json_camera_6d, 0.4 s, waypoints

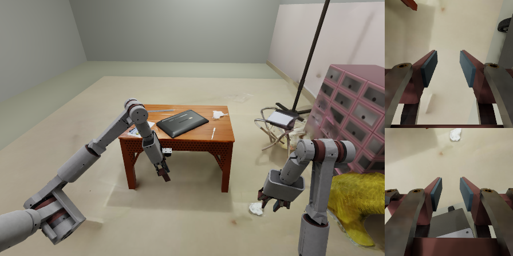R 260 263 617, 7 68 73, 94 19 -27, 29. L -101 183 724, 24 79 57, 16 55 -82, 36. Base. Camera 655, 1 -83 -55
{"right": {"position": [0.260, 0.263, 0.617], "rotation": [0.325, -0.705, 0.630, 0.943, 0.194, -0.270], "gripper": 0.029}, "left": {"position": [-0.101, 0.183, 0.724], "rotation": [0.957, -0.292, -0.004, 0.163, 0.546, -0.822], "gripper": 0.036}, "base": [0.000, 0.000, 0.000]}

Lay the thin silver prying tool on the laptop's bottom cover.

{"right": {"position": [0.260, 0.263, 0.617], "rotation": [0.326, -0.705, 0.630, 0.943, 0.192, -0.273], "gripper": 0.029}, "left": {"position": [-0.101, 0.182, 0.724], "rotation": [0.956, -0.294, -0.004, 0.165, 0.545, -0.822], "gripper": 0.036}, "base": [0.020, 0.002, 0.003]}
